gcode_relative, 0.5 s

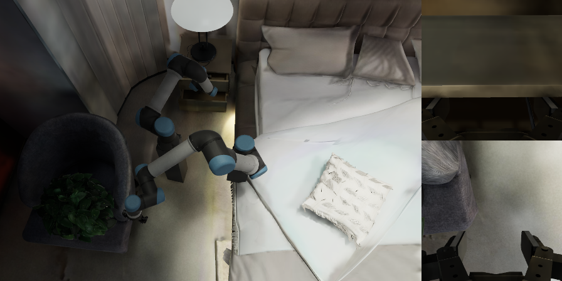R -563 248 666, -10 13 -99, -3 -99 -13, 55. L 773 211 308, 47 8 -88, -17 98 0, 85. Camera -804 -236 2303, 45 11 -89, 23 -97 0

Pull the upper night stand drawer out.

T1 G91 G1 X0.0 Y0.0 Z0.0 A0.0 B0.0 C0.0 S55.1
T2 G91 G1 X-69.3 Y-12.7 Z0.8 A0.0 B0.0 C0.0 S85.0
